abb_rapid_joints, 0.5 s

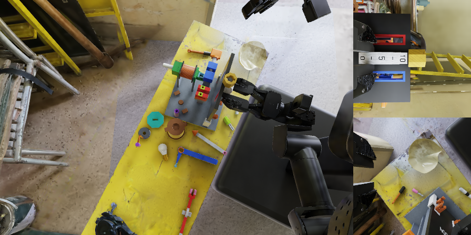R joints -43 -90 58 -149 26 10 69, 308 -244 239, 25 6 -97, 56 80 20, 25. L joints 15 12 -59 -87 -22 -26 75, 276 -4 186, 98 13 16, 13 -99 0, 20. Camera 314 268 913, 9 -18 -98, -90 -44 0
T_ROB_R: MoveAbsJ [-42.7,-89.5,58.3,-149.4,26.3,10.0,69.3], vmax, fine, tool0;
T_ROB_R: g_MoveTo 25.1;
T_ROB_L: MoveAbsJ [14.7,11.9,-59.3,-87.3,-22.4,-25.6,74.7], vmax, fine, tool0;
T_ROB_L: g_MoveTo 20.0;

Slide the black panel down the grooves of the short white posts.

T_ROB_R: g_MoveTo 26.1;
T_ROB_L: MoveAbsJ [13.9,11.3,-59.3,-84.4,-22.4,-27.6,75.5], vmax, fine, tool0;
T_ROB_L: g_MoveTo 0.5;
